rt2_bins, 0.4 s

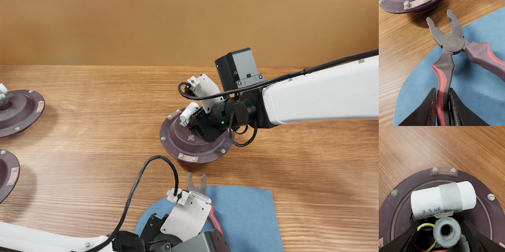R 415 -3 87, 47 51 -72, 75 -66 2, 39. L 194 31 40, 73 -8 -67, -34 -90 -26, 15. Camera 1 -1 531, 67 3 -74, 3 -100 -1

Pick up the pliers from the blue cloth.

0 128 128 128 128 128 128 171 128 128 128 127 127 127 255
